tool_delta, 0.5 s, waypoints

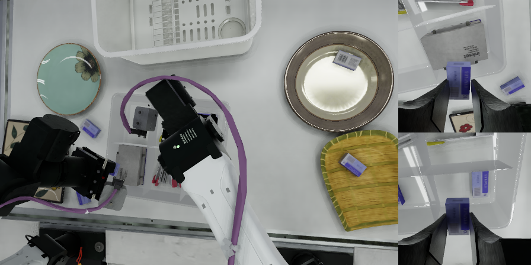R -121 611 8, -34 94 6, 18 0 98, 27. L -336 585 -67, 33 93 -14, -34 -2 -94, 27. Camera 707, -20 98 2, 98 20 0

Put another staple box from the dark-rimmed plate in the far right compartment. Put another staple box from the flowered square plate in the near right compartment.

R514495499503503492489 L503499498501501501489
